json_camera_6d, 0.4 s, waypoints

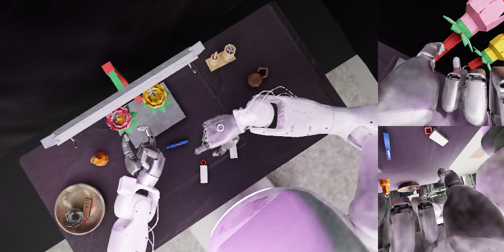R 61 83 885, -28 47 84, 96 14 24, 40, tips -54 -69 197, -51 -120 198, -27 -77 97, -7 -80 91, 11 -88 81. L -167 21 803, -48 -86 -14, 87 -49 5, 33, tips -50 74 194, -48 115 194, -27 77 97, -6 80 92, 12 87 83. Camera 1045, 0 -8 -100
{"right": {"position": [0.061, 0.083, 0.885], "rotation": [0.007, -0.872, 0.489, 0.959, 0.144, 0.243], "gripper": 0.040, "thumb": [-0.054, -0.069, 0.197], "index": [-0.051, -0.120, 0.198], "middle": [-0.027, -0.077, 0.097], "ring": [-0.007, -0.080, 0.091], "little": [0.011, -0.088, 0.081]}, "left": {"position": [-0.167, 0.021, 0.803], "rotation": [0.109, 0.099, -0.989, 0.868, -0.495, 0.046], "gripper": 0.033, "thumb": [-0.050, 0.074, 0.194], "index": [-0.048, 0.115, 0.194], "middle": [-0.027, 0.077, 0.097], "ring": [-0.006, 0.080, 0.092], "little": [0.012, 0.087, 0.083]}}

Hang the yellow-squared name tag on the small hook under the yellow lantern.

{"right": {"position": [0.055, 0.136, 0.947], "rotation": [-0.119, -0.987, 0.105, 0.989, -0.109, 0.095], "gripper": 0.042, "thumb": [-0.054, -0.069, 0.197], "index": [-0.051, -0.120, 0.198], "middle": [-0.027, -0.077, 0.097], "ring": [-0.007, -0.080, 0.091], "little": [0.011, -0.088, 0.081]}, "left": {"position": [-0.167, 0.021, 0.803], "rotation": [0.109, 0.100, -0.989, 0.868, -0.494, 0.046], "gripper": 0.036, "thumb": [-0.050, 0.074, 0.194], "index": [-0.048, 0.115, 0.194], "middle": [-0.027, 0.077, 0.097], "ring": [-0.006, 0.080, 0.092], "little": [0.012, 0.087, 0.083]}}
